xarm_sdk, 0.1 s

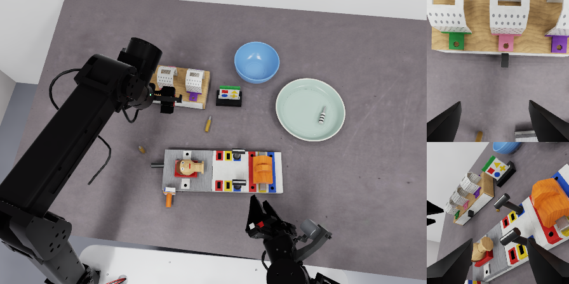R 213 -93 140, 86 35 -37, -8 -62 -78, 52. L 433 188 141, 31 3 -95, 0 -100 -3, 63. Camera 144 5 763, 31 3 -95, 9 -100 0
right.set_servo_cartesian([213.2, -93.2, 139.9, -115.3, -30.2, -54.4])
right.set_gripper_position(479)
left.set_servo_cartesian([433.2, 187.8, 140.7, -178.2, -17.9, -0.4])
left.set_gripper_position(579)

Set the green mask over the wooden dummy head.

right.set_servo_cartesian([213.0, -93.2, 139.7, -115.5, -30.2, -54.3])
right.set_gripper_position(475)
left.set_servo_cartesian([458.3, 207.5, 139.9, -179.2, -15.5, -2.5])
left.set_gripper_position(572)
